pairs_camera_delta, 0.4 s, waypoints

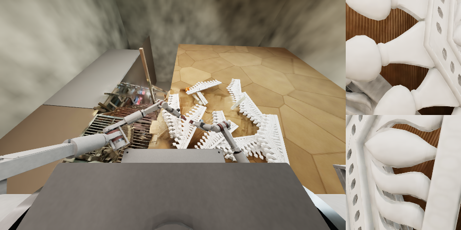R 188 87 882, -23 1 97, 86 47 19, 78. L 94 35 922, 61 40 68, 65 25 -72, 78. Base. Camera 948, 0 -59 -81

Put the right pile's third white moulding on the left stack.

R: position x=-24 y=-31 z=+27 rotation rx=-0.2 ry=-4.6 rz=-5.7 | L: position x=-30 y=-25 z=+20 rotation rx=-0.1 ry=-4.1 rz=-5.7 | base forward=+0 left=+0 turn_left=-0.1
